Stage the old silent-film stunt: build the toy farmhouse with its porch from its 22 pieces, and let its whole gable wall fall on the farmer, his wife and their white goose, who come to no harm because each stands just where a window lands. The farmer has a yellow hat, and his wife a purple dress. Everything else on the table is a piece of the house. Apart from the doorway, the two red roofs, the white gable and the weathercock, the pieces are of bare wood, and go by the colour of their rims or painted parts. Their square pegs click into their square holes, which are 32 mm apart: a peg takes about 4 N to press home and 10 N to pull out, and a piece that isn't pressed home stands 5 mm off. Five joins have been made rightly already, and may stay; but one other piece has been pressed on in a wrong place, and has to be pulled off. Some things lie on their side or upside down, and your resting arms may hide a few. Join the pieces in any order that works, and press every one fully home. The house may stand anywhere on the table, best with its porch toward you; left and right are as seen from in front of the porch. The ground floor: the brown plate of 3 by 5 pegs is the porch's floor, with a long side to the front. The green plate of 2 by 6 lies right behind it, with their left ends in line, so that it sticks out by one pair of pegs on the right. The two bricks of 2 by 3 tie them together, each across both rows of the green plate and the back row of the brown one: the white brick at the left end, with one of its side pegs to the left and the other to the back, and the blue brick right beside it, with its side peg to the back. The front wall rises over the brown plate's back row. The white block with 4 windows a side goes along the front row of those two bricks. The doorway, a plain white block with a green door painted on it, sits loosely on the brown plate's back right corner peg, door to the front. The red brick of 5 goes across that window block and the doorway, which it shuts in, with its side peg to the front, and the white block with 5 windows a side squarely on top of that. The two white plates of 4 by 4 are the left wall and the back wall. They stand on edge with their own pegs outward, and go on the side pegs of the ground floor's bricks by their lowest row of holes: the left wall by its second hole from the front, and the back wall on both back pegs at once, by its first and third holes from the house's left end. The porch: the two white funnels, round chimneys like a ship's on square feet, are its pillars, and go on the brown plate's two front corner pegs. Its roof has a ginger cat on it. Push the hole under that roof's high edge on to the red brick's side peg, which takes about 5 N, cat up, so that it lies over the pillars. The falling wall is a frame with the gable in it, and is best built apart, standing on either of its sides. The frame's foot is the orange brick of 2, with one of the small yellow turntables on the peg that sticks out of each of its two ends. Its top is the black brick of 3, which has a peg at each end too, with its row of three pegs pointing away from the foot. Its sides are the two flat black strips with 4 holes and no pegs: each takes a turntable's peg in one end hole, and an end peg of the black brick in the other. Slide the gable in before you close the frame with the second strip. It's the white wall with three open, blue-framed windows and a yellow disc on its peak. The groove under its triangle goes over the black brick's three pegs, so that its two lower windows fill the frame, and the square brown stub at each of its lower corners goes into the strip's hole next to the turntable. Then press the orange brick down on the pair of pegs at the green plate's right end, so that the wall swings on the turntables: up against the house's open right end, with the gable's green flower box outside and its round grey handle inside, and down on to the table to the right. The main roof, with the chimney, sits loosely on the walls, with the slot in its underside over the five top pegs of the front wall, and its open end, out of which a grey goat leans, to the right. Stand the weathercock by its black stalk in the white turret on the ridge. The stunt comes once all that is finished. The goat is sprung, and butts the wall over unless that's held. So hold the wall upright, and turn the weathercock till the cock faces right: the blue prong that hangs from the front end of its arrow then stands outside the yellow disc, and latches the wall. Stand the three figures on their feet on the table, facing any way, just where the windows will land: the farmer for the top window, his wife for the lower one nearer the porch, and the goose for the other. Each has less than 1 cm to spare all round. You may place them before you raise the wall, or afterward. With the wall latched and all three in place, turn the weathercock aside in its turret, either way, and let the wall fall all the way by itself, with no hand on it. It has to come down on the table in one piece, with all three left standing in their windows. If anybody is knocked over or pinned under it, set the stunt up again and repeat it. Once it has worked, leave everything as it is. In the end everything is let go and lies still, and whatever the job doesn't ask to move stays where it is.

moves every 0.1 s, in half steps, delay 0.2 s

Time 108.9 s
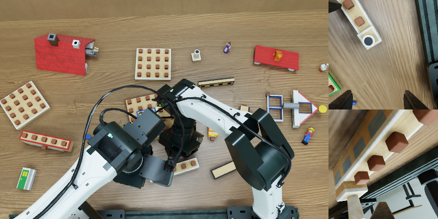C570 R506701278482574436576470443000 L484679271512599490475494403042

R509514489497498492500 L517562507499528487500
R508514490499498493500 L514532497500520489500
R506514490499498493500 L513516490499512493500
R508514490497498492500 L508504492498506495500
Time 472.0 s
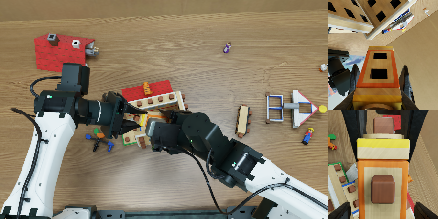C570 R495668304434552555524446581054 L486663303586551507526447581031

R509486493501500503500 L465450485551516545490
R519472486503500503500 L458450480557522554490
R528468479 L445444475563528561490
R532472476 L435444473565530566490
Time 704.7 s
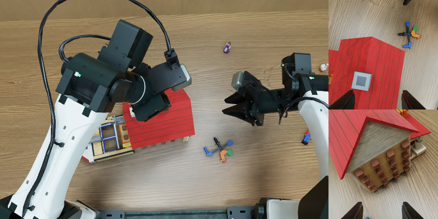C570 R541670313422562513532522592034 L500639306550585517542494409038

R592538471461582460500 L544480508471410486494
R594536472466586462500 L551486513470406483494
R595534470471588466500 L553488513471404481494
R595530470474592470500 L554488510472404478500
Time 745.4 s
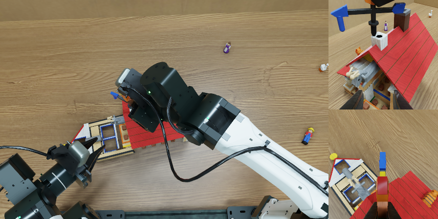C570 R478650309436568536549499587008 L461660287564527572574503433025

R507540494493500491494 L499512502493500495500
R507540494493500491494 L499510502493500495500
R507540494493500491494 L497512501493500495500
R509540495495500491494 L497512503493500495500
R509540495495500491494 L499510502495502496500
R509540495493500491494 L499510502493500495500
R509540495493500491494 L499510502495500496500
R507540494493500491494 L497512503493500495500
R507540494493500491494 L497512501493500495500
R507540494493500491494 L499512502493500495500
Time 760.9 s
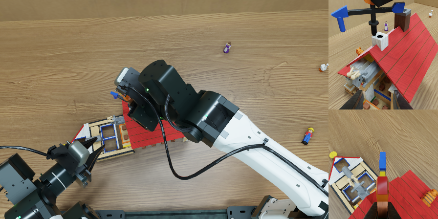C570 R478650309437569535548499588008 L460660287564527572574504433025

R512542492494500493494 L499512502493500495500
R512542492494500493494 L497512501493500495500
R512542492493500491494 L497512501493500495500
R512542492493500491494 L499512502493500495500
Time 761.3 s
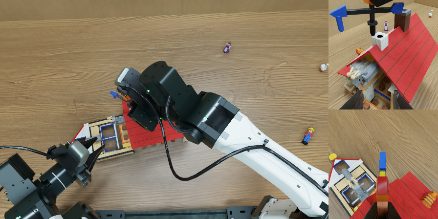C570 R478650309436568536548499587008 L460660287564527572574503433025

R512540492493500491494 L499510502495502496500
R512540492493500491494 L499512502493500495500
R512540492493500491494 L497510501493500495500
R512540492493500491494 L497512501493500495500
R512540492493500491494 L499510502493500495500
R512540492493500491494 L499510502495502496500
R512540492493500491494 L499510502495500496500
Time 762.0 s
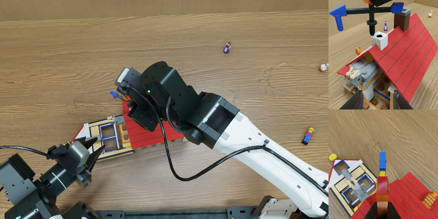C570 R478650309436567536548499587008 L461660287564527572574503433025

R509540493493500491494 L497510501495500496500
R509540493493500491494 L497510501493500495500
R510540491493500491494 L499512502493502495500
R509540493491500490494 L499510502495502496500
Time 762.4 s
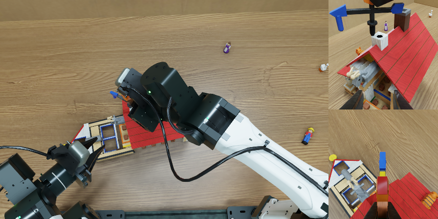C570 R478650309435567537548499587008 L461660287564527572574503433025

R509540493491500490494 L498510504495500496500
R509538493491500490494 L497510503493500495500
R509538493491500490494 L497512501493500495500
R509538493491500490494 L499512502493500495500
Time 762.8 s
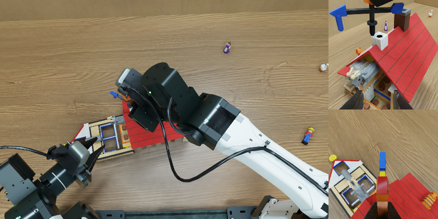C570 R478650309435567537548499587008 L460660287564527572574504433025

R509538493491500490494 L499510502493502495500
R509538493491500490494 L499512502493500495500
R509538493493500491494 L497512501493500495500
R509538493493500491494 L497512501493500495500
R509540493491500490494 L499510502493500495500
R509538493491500490494 L499510502493500495500
R509492493500500500494 L497510501493500495500
R509444495509500510494 L497510503493500495500
R500450494504496506494 L499510502493502495500
R493454495501492503494 L499510502495502496500
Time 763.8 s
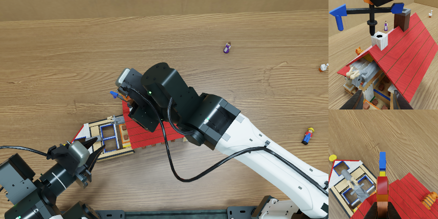C570 R478650309435567537548499587008 L461660287564527572574503433025

R492438494501492503494 L497510503495500496500
R496432494500492500494 L497510501495500496500
R505448493506496502494 L499510502493500495500
R510462498512498507493 L499510502495500496500
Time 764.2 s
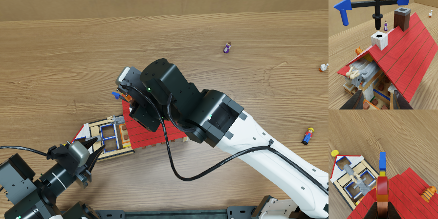C570 R480647308438571534548500588008 L461660287564527572574503433025

R508482497508500508494 L499510502493500495500
R506490496505502509494 L497510501493500495500
R503486499505502509494 L497512501493500495500
R502486501503500508494 L499510502493500495500
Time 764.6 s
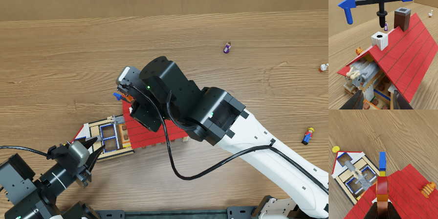C570 R481647307439572533548500588008 L461660287564527572574503433025

R499482502504500506494 L498510504495502496500
R497482503504500506494 L497510503495500496500
R496488505502500505494 L497510503495500496500
R493494506 L499510502495500496500
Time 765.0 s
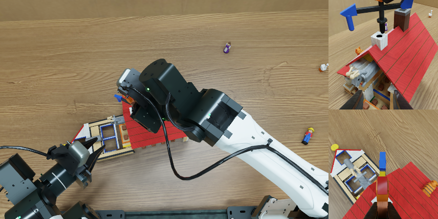C570 R481649307440573533548500588008 L461660287564527572574503433025

R493494506 L499510502495502496500
R494494504 L499510502493500495500
R496494505 L497512501493500495500
R496492505 L497512501493500495500
R496492505 L499510502493502495500
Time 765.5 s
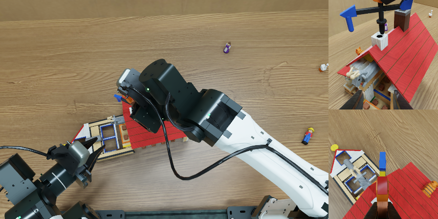C570 R481649308440573533548500588008 L461660287564527572574503433025

R496490505 L499510502493502495500
R494490504 L498510504493500495500
R496490505 L497510503495500496500
R496490505 L497510503493500495500
R496490505 L499510502493500495500
R496490505 L499512502493502495500
R494490504 L497512501493500495500
R497492503 L497510501493500495500
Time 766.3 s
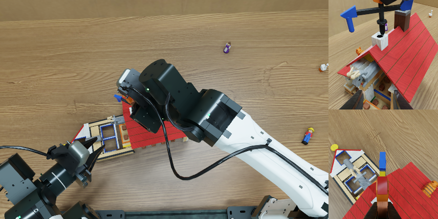C570 R480649308440573533548500588008 L460660287564527572574504433025

R498494504 L499510502493500495500
R498494504 L499510502495500496500
R498496504 L499510502493500495500
R498494504 L497512501493500495500
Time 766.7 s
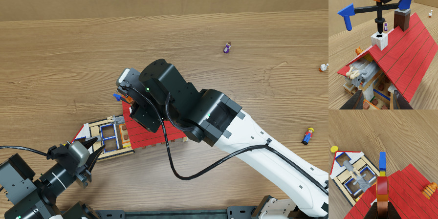C570 R480649308439572534548500588008 L461660287564527572574503433025

R498496504 L497512501493500495500
R499496502 L499510502493502495500
R499496502 L499510502495502496500
R499496502 L499510502493500495500
R499496502 L499510502493500495500
R499496502 L497510501493500495500
R501496503 L497510503495500496500
L499510502495500496500
L499510502495502496500
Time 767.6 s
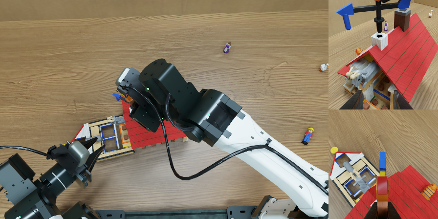C570 R480649308439571534548499588008 L461660287564527572574503433025

R499502502 L499512502493500495500
R499508502 L499512502493500495500
R499508502 L497510501493500495500
L497512501493500495500
L499512502495502496500
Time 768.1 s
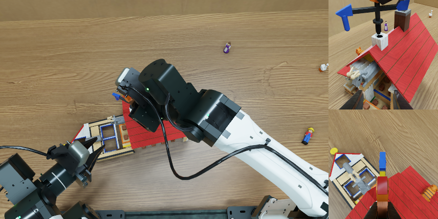C570 R480649308439571534548499588008 L460660287564527572574503433025

L499510502495502496500
L499510502495502496500
L499510502495500496500
L499510502493500495500
L497510501493500495500
L497512501493500495500
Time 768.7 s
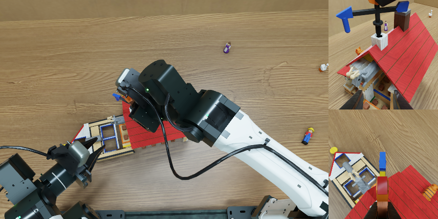C570 R480650308439571534548499588008 L461660287564527572574503433025

L499512502493502495500
L498510504495502496500
L497510503495500496500
L497510503495500496500
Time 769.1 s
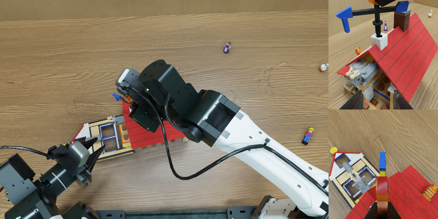C570 R480650308439571534548500588008 L461660287564527572574503433025

L499510502495502496500
L499510502495502496500
L498510504495502496500
L497510503493500495500
L497510503493500495500
L498510504493500495500
L499510502493500495500
L497510501493500495500
L497512501493500495500
L499512502493502495500
L498510504495502496500
L497510503495500496500
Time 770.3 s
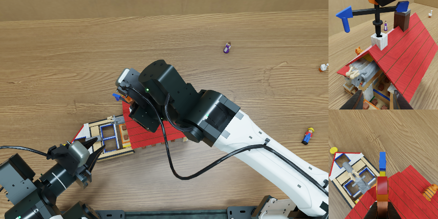C570 R480650308439571534548500588008 L461660287564527572574503433025

R502498496 L497510503495500496500
R500496496 L499510502495502496500
R502496496 L499510502495502496500
R502496496 L499510502495502496500
R501498498 L497510503495500496500
R502498501 L498510504493500495500
L499510502495500496500
L497510501495500496500
L497510501495500496500
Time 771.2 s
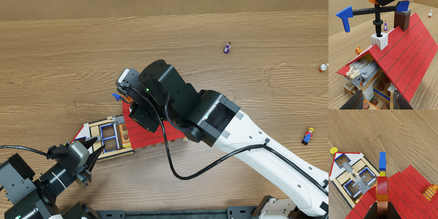C570 R480650308439571534548500588008 L460660287564527572574503433025

L499510502495500496500
L499508502495500496500
L499508502495500496500
L499508502495500496500
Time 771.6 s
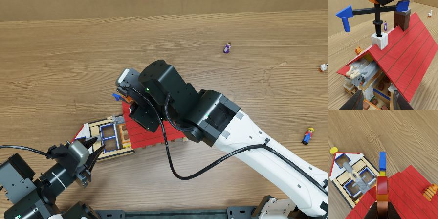C570 R480650308439571534548500588008 L460660287564527572574503433025

L497510501495500496500
L497510501495500496500
L499508502495500496500
L499508502495500496500
L499508502495500496500
L499508502495500496500
L497508501495500496500
L497508501495500496500
L499508502495500496500
L499506502
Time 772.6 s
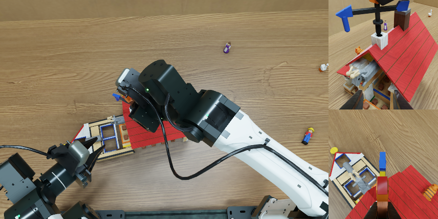C570 R480650308439571534548500588008 L460660287564527571574503432025

L499508502495500496500
L499508502
L497508501495500496500
L497508501495500496500
L499506502495500496500
L499506502
L499506502
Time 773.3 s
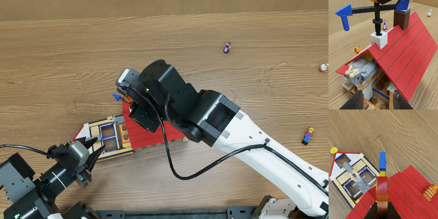C570 R480650308439571534548500588008 L460660287565528571574502432025

L497506501
L497506501
L499506502
L499506502
L499506502
L499506502
L497506501
L497506501
L499506502
L499506502
L500506500
L499506502
L499506502
L499506502
L497506501
L497506501
L499506502
L500506500
L500506500
L500506500
L500506500
L500506500
L500506500
L500506500
L500506500
L500506500
L500506500
L500506500
L500506500
L500506500
L500506500
L500506500
R500504500 L500506500
R500508500 L500506500
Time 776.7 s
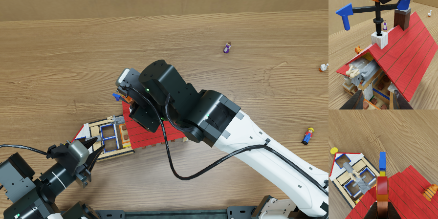C570 R480650308439571534548500588008 L460660287565528571574502432025

R500512500 L500504500
R500514500
R497514501
R497514501
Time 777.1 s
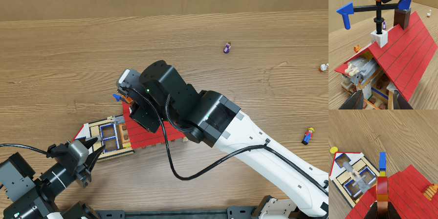C570 R480650308439571534548500588008 L460661287565528571574500432025

R499516502
R499518502
R499520502
R501520503
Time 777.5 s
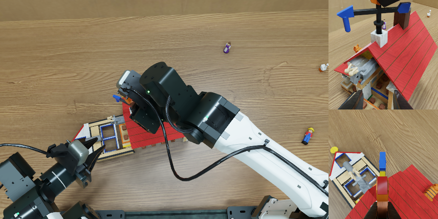C570 R480651308438571534548500588008 L460661287565528571574500432025

R500518504
R501516503
R499512502
R499508502
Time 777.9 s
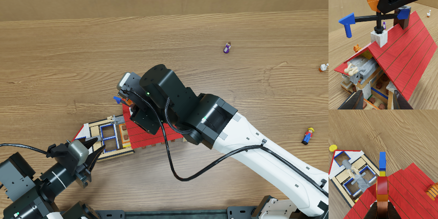C570 R480654308438571534548500588008 L460661287565528571574500432025

R499504502
R501504503
R501504503
R501504503
R499504502
R499504502
R501504503
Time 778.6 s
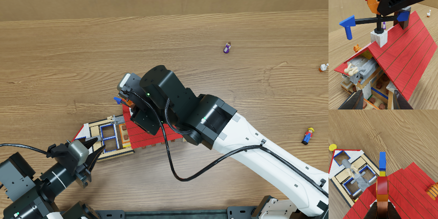C570 R480654308438571534548500588008 L460661287565528571574500432025

R501504503
R499504502
R499504502
R501504503
R501504503
R501504503
R499504502
R499504502
R499504502
R501504503
R501504503
R499504502
R499504502
R499504502
R501504503
R501504503
R501504503500502500514
R499504502500502500505
R501504503
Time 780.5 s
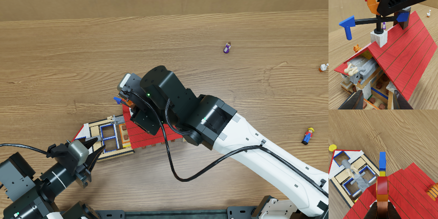C570 R479655308438571534548500588009 L460661287565528571574500432025

hold
hold
hold
hold
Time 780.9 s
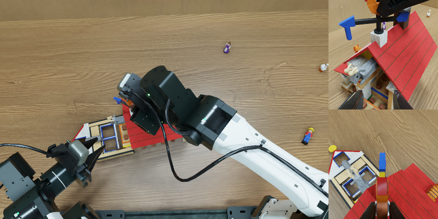C570 R479655308438571534548500588013 L460661287565528571574500432025

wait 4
L491494507499496502500
L484486513496492505500
L473494517487486499500
L463502521478482495500
L447512528471478492500
L437516532467476491500
L430522532467474491494
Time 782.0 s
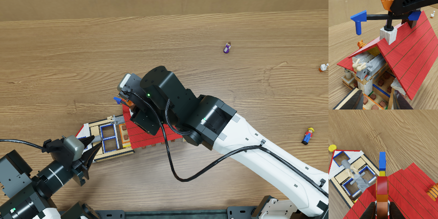C570 R479655308438571534548500588013 L457662289563531572577491436025

L427524530466472492495
L426526526466472492495
L425528525466472492500
L436524519471478492500
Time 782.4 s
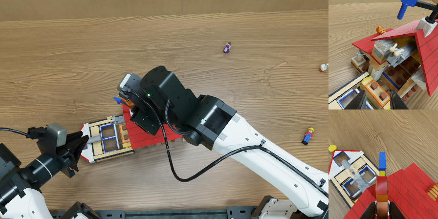C570 R479655308438571534548500588013 L447668294557539572582471450019

L447520513474482494500
L456514507479484498500
L459512505480486496500
L448522504473482491495
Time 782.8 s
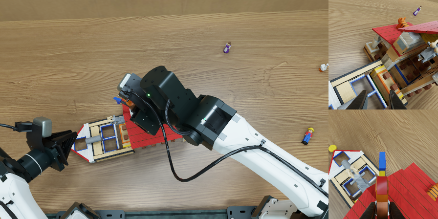C570 R479655308438571534548500588013 L439674296554546571583456465018

L437532506468478489495
L431542504464476487495
L431546499464476487500
L431550495463478485500
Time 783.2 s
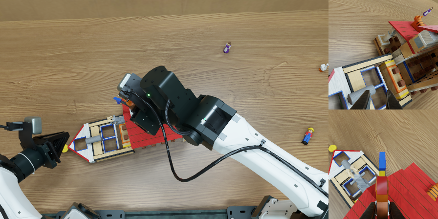C570 R479655308438571534548500588013 L432679297552551569581444480013

L430550490463478485500
L432554487463478485500
L436554482464478483500
L439558479462480482500
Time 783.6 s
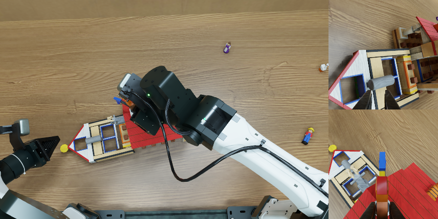C570 R479655308438571534548500588013 L422688295552556565573432501011

L443560476463480480500
L447562471463482480495
L452562469463482480495
L464542476472488488500
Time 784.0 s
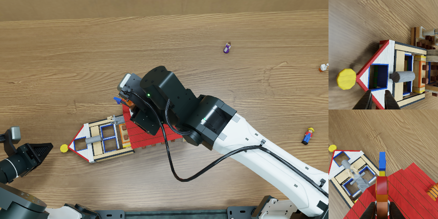C570 R479655308438571534548500588013 L415699292553560560561424522009

L482540482478492491496
L491538485481494494500
L497544486482494492500
L499536487483496493500
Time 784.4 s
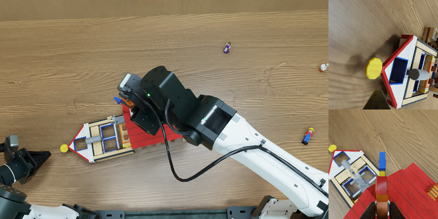C570 R479655308438571534548500588013 L412706288556561556550421536000

L507530494486496492500
L506524502491498496500
L508522508493498497500
L508518508495498496500
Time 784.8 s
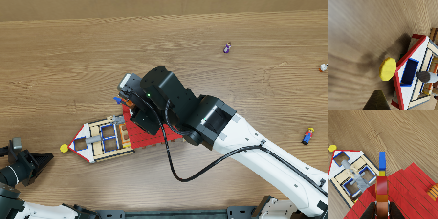C570 R479655308438571534548500588013 L412711288558561555545421541000

L511516511495500496500
L512514512
L505510509498500499500
L498506504501500503500
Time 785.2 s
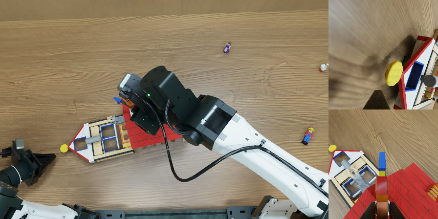C570 R479655308438571534548500588013 L413713288558561554543421543000

L495504502
L497504501
L497504501
L497504501
L497504503
L497504503
L497504503
L497504503
L497504503
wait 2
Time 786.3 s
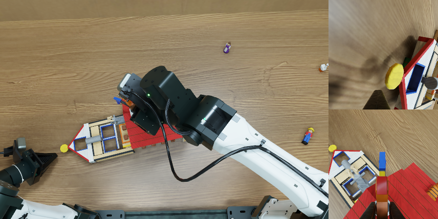C570 R479655308438571534548500588013 L414714289558561554543420543000

hold
L505504504498500499500
L511506509497500497500
L522514516495500496500
L529520519496500494500
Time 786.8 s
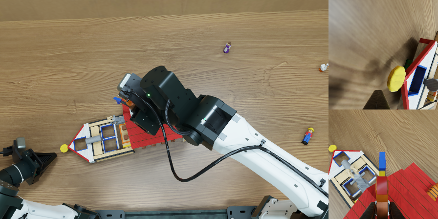C570 R479655308438571534548500588013 L413714289557561555545421542000

L531520519495498491500
L531518519495496491500
L525512517495496491500
L521506513495496491500
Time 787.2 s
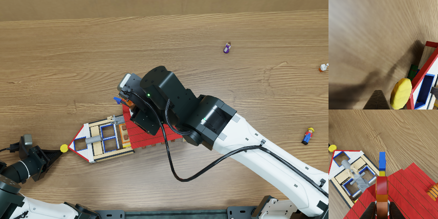C570 R479655308438571534548500588013 L416718292557562553547422541000

L495480513502494501500
L474456515510496508500
L477442514512496507500
L480430516514498508500
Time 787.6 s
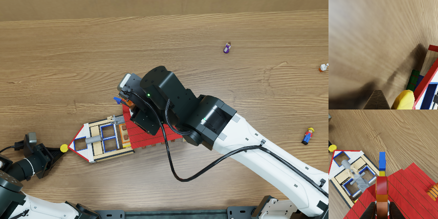C570 R479655308438571534548500588013 L418719294558562553546422542000

L488426514516498504500
L490424513514498504500
L500418515516500502500
L510412517516502502500
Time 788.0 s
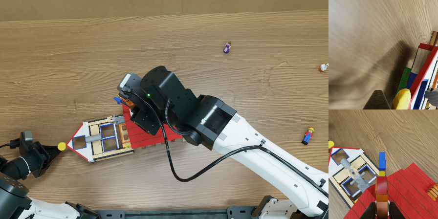C570 R479655308438571534548500588013 L418712294558561554545421541000

L518404518514500502500
L522400520511498500500
L532400522507498503500
L541402521506496502500
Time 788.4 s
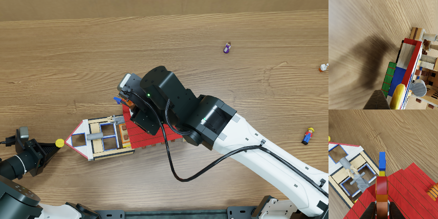C570 R479655308438571534548500588013 L421701294560558556543418538000

L548406520506494502500
L552408520504494502500
L559412520503494499500
L561416521503494497500
